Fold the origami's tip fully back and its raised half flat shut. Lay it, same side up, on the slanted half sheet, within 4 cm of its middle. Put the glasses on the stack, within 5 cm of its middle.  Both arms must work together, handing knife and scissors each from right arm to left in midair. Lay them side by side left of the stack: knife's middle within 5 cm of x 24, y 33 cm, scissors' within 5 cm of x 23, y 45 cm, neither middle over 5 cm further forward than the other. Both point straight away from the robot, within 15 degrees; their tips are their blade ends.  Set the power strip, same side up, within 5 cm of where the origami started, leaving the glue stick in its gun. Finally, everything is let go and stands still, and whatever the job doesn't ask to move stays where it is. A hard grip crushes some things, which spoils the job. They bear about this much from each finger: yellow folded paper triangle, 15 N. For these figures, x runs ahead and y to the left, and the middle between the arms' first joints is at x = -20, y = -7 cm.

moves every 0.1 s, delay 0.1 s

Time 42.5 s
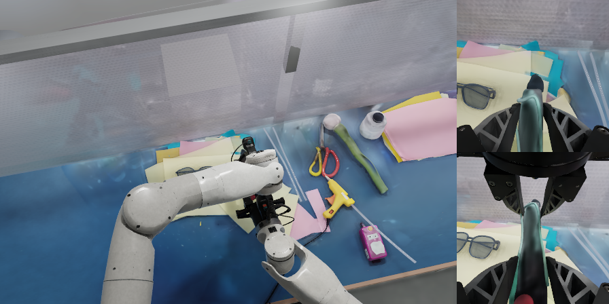C563 R512778361472532590595500530032e587752249 L508772379485584553596500528025e454692311

hold
R500500500500500500517
R500500500500500500517
R500500500500500500513
hold
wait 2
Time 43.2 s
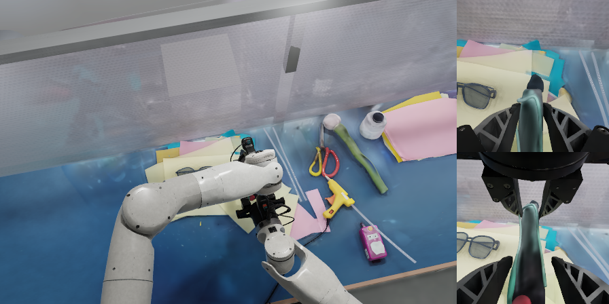C563 R512778361472532590596500529047e589751247 L508772379485584553596500528025e453692311

hold
R503497490
R506493480
R517490468497501500500
R527487461495503500500
R543496489489508499505 L490501498499501500490
R555508518483513499505e498502498 L479503496498502500490
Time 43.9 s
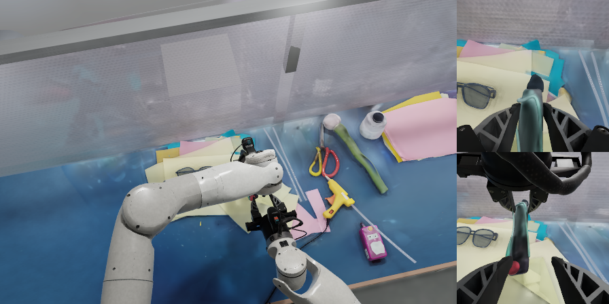C563 R527776351480545587598502521051e594748243 L505772378485584552596500527025e447691310

R564506535484516498506e488509509 L460506494495503500490
R564508536484516499500 L450509490493504499490
R564508538484515498505 L440510488493505499490e439504489
R563509538484515498500 L438512485493506499490e437508483
R558513535488512499500 L437514483492505498490
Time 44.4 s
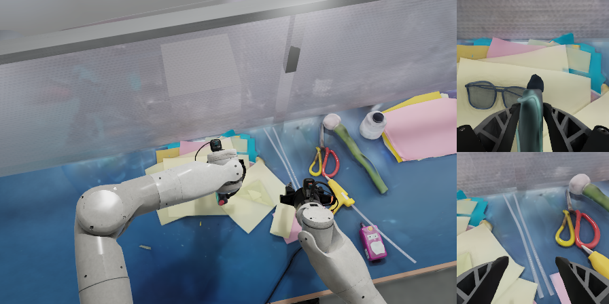C563 R557782366502569572600501496058e592748250 L478776374489589544598502520025e426691306

R553518532491509500500 L437513483491506498490
R538520522495505500500e512484520 L435511485492506499490
R525516515e515483511 L435510487493505499490e457508470
R511511505 L436511486492505499490e462512469
R503504500 L436513485492505498490
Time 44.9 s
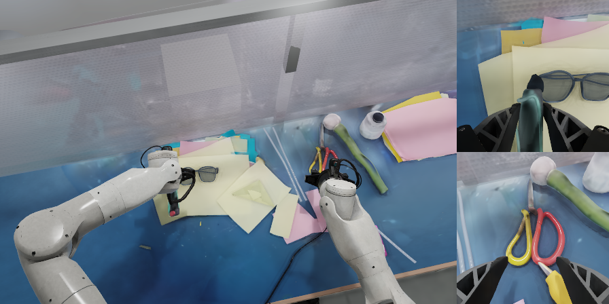C563 R574789377508574567599500488058e594744260 L444782367496595531600502508025e402692292

L435512487492504499490
Re507492503 L432512487492504499490
Re508491503 L436512489493504499490
L438515490494502500490
L452523492496501500490e495512492
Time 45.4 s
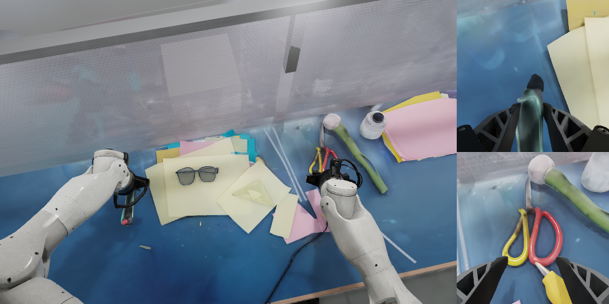C563 R574789377508574567599500488058e596742261 L412788361500598520600500498025e391695281

L460529495
L478527496
Re508491504 L489521499
Re507491504 L498512499
L497504498
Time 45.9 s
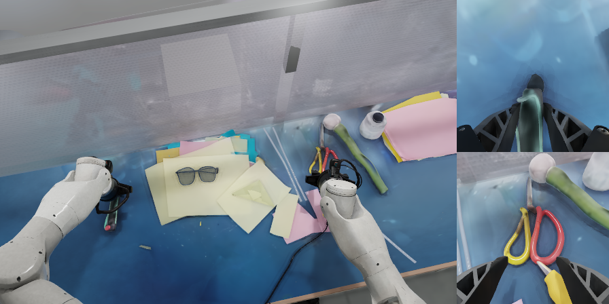C563 R574789377508574567599500488058e597741261 L402799360500598518600500498025e391699280

L498501499
L498501499
L498501499
L498501499
L499501499
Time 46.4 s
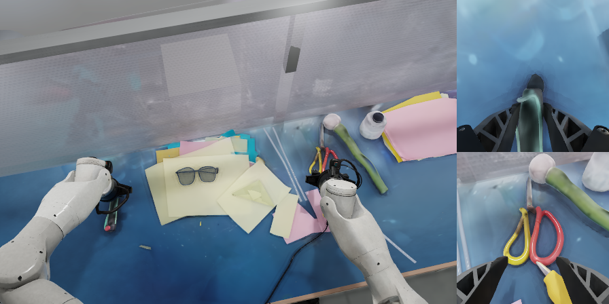C563 R574789376508574567599500488058e597740262 L401799360500598518600500498025e391699281

hold
hold
hold
R499507507500500500485 L500500499499500500523
R499514514500500500485 L500500500499500500523
R499521519499500500481 L501500500500500500518
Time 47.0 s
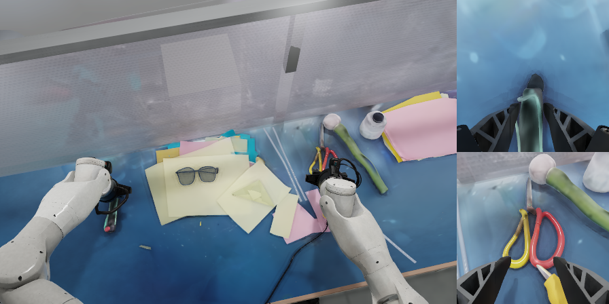C563 R574793380508574567599500488042e595740265 L401799360500598518600500499046e391699280

R500523521499500500488
R501519518500500500494 L501493499e499490500
R502516514 L500485498e498486498
R502509507 L500473498
R500503501 L500467494
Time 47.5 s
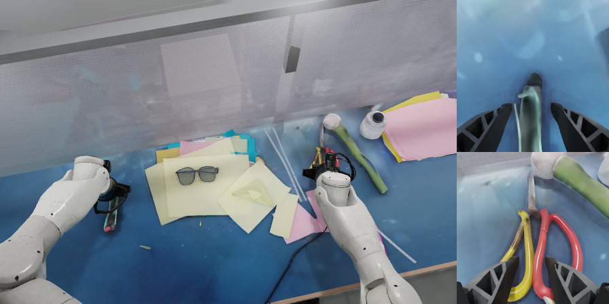C563 R574801387508574567599500488033e591741270 L401792358500599517600501499047e390695279

L501471496
L503478499
L502489499
L501496500
hold
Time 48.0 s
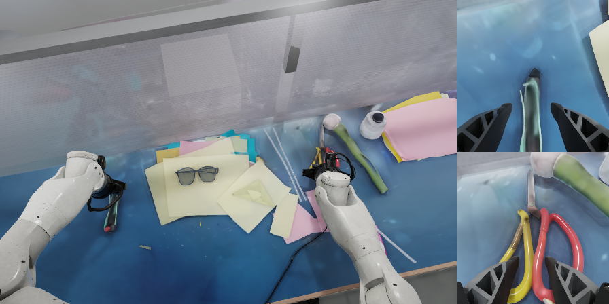C563 R574801387508574567599500488033e591741271 L401785357500598518600500499047e388692276

hold
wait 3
R500500500500500500467 L509497502
R500500500500500500467 L519496503502499500500
R500500500500500500480 L537492505504498500500
R500500500500500500480 L549490505505497500500
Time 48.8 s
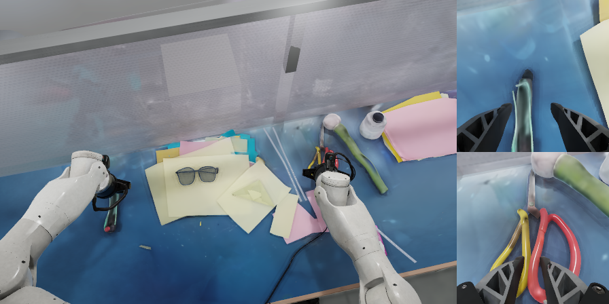C563 R574801387508574567599500488021e591741271 L408784358499598520600501502047e389692277

R498495504500500500480 L560488507506498500500
R495490507 L563487506506497501500
R491473504 L566487506506497501500
R488459499500499500490 L565487506506497500500
R475464482501493500490 L564487505506497500500e522507525
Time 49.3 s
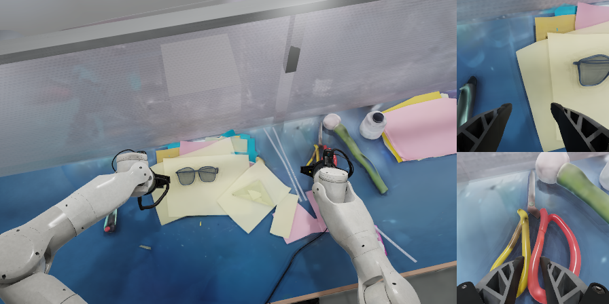C563 R570792387507575565599500489021e591741270 L440777362496595531600501510047e397690287

R465477466500488500490 L563487505507497501500e526510526
R458492454498485500490 L565490504506497500500
R458494453499485500490 L565490505506497500500
R456497454501486501490e518493479 L563489506506496500500
R453497456503486501490e516492482 L562489505505495501500
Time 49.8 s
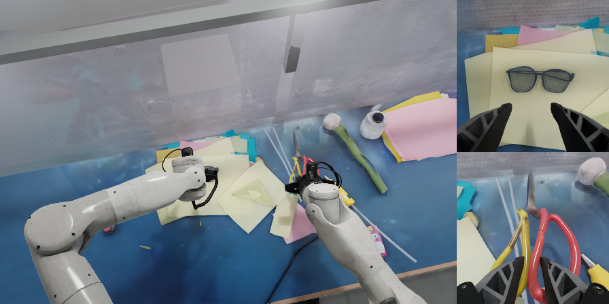C563 R547785364489575566599500515021e597741260 L477769365491590543598501518047e418692302

R446499465509488501490 L561488507506495501500
R441499474515491504490 L562488507506496500500e554504518
R441501485519494506490 L556490507506496500500
R445502496521497506490 L552491506505496500500
R459504499516499505490 L536494505504496501500
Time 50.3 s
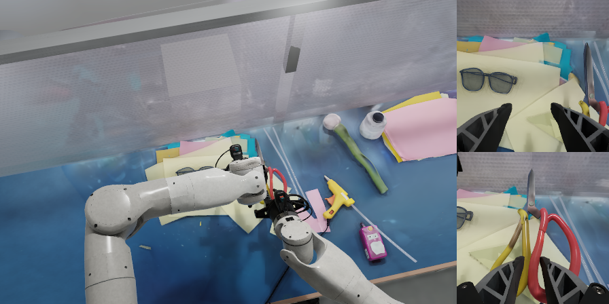C563 R522783358478550584597499526021e596744254 L505763368488585551597500524047e439692310

R473506498510499504490e481517493 L524495504503497500500
R488503500505500501490e489510494 L510499503e514491500
R497503499 L502501501e506491500
L498499503
hold
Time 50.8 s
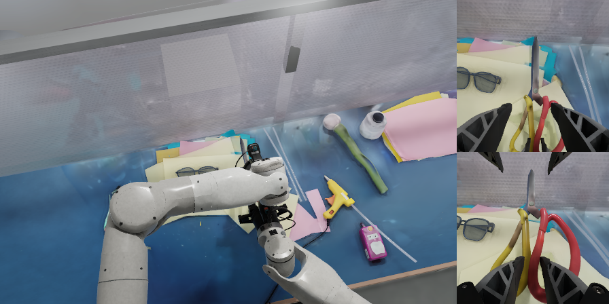C563 R515784357476542588597500526021e590749252 L511762368486584552597500526047e450691311

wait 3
L500506504500501501500
L500511508
L499521513499503501500
L499526518499504501500e510508500
L497525516e510507500
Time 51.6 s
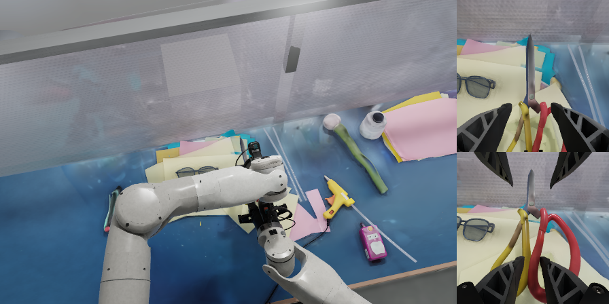C563 R515784357476542588597500526021e590749252 L512770375488584553598501522047e452693311

L497519513
L497517510
L497515508
L498508504500500501460
L499503501500501501460
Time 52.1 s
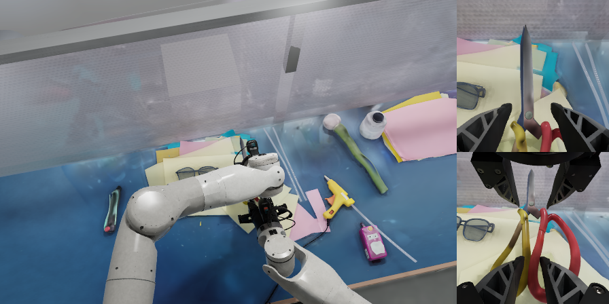C563 R515784357477542588597500526021e590749252 L511777379487584553598501522032e455696310

L500501499500501500469
L500501499500501500473
L500501499500500500473
L501500499500500500473
L501500500
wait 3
R500500500500500501514
R500500500500500501512
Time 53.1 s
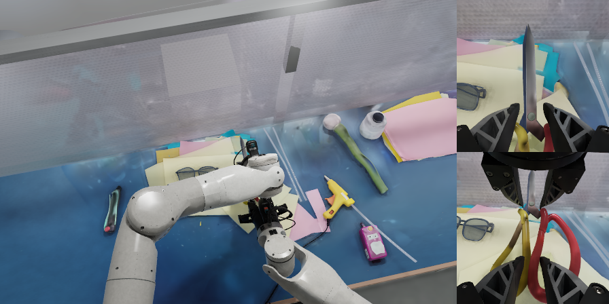C563 R515784357476542588597500526027e590749252 L511777379487584553598501522029e455697310

R500500500500500500509
R502501500
hold
hold
R503496491
R506492482
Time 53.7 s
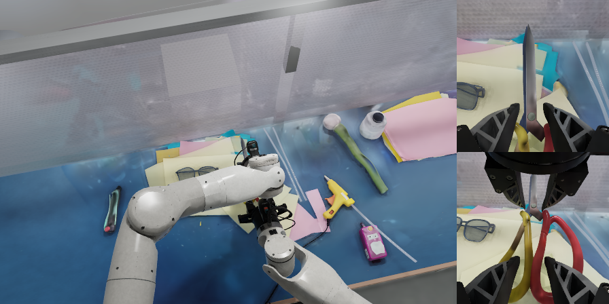C563 R516783355477542588597500526031e594747249 L511777379487584553598501522029e455697310

R511487468
R516482457
R533487458497500500506 L490501498499501500490
R548494463494501499506e540454466 L480502496
R558498468494502498509e541440471 L464503493497502500490
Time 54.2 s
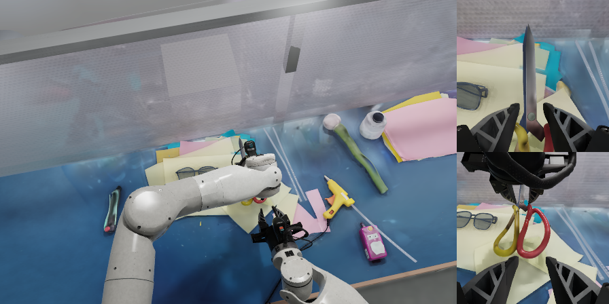C563 R530777338478545586597500525037e606731241 L506777378487585552598501522029e448696310

R559501469494502499506 L454504489496503500490
R562502470494501497509 L442505488495503500490
R561502470493501497506 L441506485495504499490
R560503470493501497509 L437506485495504500490e440505480
R560504469493500496506 L439507484494504500490e443509475
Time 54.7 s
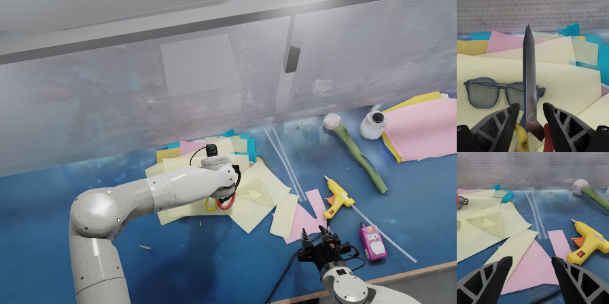C563 R561776323481554582598502520051e619687243 L475779373491589545599502516029e423693305

R563506468492501496509e475430530 L440509483494503499490
R566504470493502496506e477450516 L440507485495503499490
R566505470493502496508 L438506486495503499490
R567504470493503497506 L438505487495503499490e462505465
R561510474495502497505 L437506486495503499490e467508464
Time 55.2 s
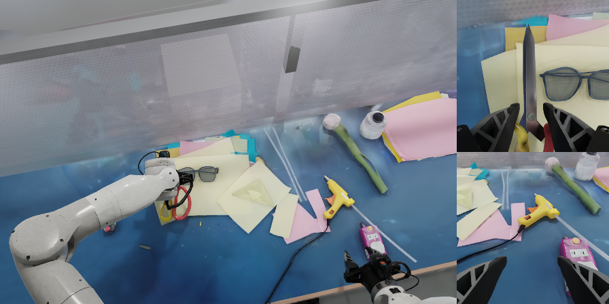C563 R593778307485565575598502518064e611660253 L442783366494593536599502510029e399694289

R556517476497501497500e510510482 L438507485494503499490
R540519482e513516479 L437507486494503500490
R527515490 L435506488495502500490
R512508496 L434506488495502499490
R504502498 L434506488495502499490e489505478
